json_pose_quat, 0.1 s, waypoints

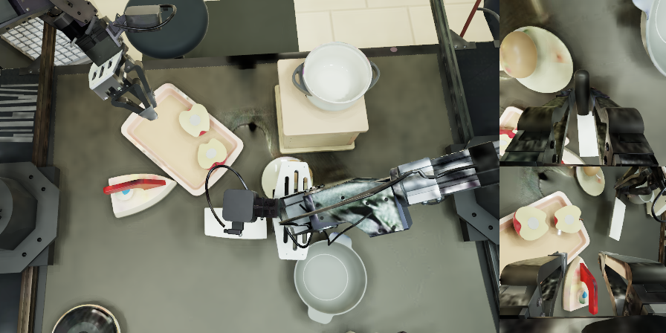R -146 -167 158, 45 51 -73, 80 13 59, 33. L 23 44 56, -15 -18 -97, 99 -8 -14, 15. Camera 137 -13 774, -27 1 -96, 6 100 -1
{"right": {"position": [-0.146, -0.167, 0.158], "rotation": [0.033, 0.547, 0.752, 0.366], "gripper": 0.033}, "left": {"position": [0.023, 0.044, 0.056], "rotation": [0.013, 0.726, 0.677, -0.118], "gripper": 0.015}}

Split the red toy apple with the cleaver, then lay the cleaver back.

{"right": {"position": [-0.146, -0.168, 0.159], "rotation": [0.035, 0.544, 0.752, 0.369], "gripper": 0.034}, "left": {"position": [0.029, 0.045, 0.049], "rotation": [0.045, 0.736, 0.669, -0.094], "gripper": 0.000}}
